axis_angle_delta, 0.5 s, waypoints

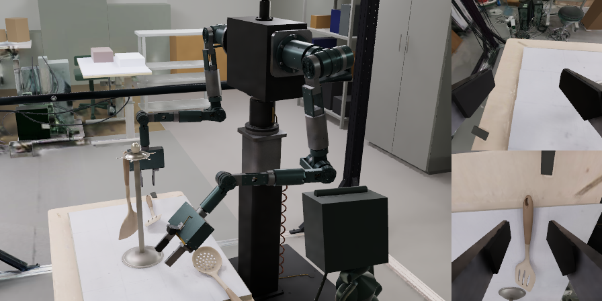R 435 -309 91, 0 4 -100, -99 17 0, 43. L 602 411 179, 74 1 -67, 1 -100 -1, 80. Base. Camera 999 1657 978, -41 -85 -34, -90 43 0

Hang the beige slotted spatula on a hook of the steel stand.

right position: 0.6 0.5 -2.6; rotation: 0.47 -0.78 -0.41 1.2; gripper: 4.3
left rotation: 0.07 0.31 -0.95 0.1
base: 0.0 0.0 0.0
